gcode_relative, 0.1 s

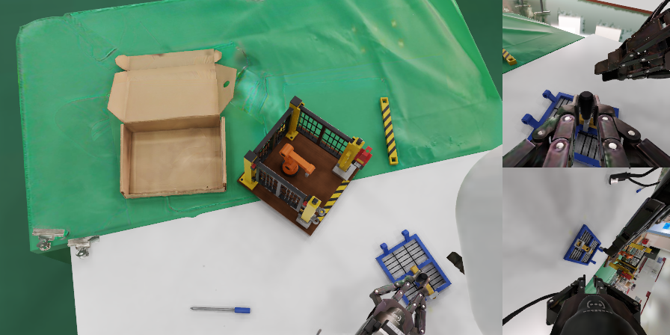R 194 -260 81, 77 28 -57, 29 64 71, 22. L 165 -164 90, 54 -76 -35, -79 -61 10, 15. Camera 148 184 988, 33 -5 -94, -15 -99 0

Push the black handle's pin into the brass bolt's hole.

T1 G91 G1 X0.0 Y0.0 Z0.0 A0.0 B0.0 C0.0 S21.4
T2 G91 G1 X-1.1 Y-4.1 Z-2.8 A0.0 B-1.3 C-0.1 S0.0
